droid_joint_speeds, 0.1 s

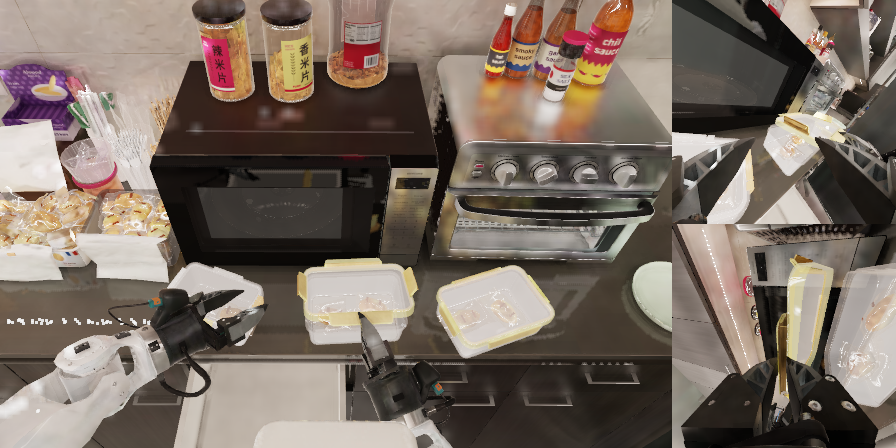R joints -115 -77 71 -121 88 0 14, 409 -42 142, 88 39 27, 28 4 -96, 5. L joints 112 -15 -94 -121 -90 11 -16, 436 154 153, 66 -73 -20, -61 -67 42, 74. Camera 0 3 854, 66 1 -75, 2 -100 1

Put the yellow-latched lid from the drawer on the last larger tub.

[-0.08, 0.00, 0.01, -0.07, 0.08, 0.01, -0.24, 1.00, -1.74, -0.26, 1.04, 0.35, 0.12, 1.29, -0.11, 0.03]
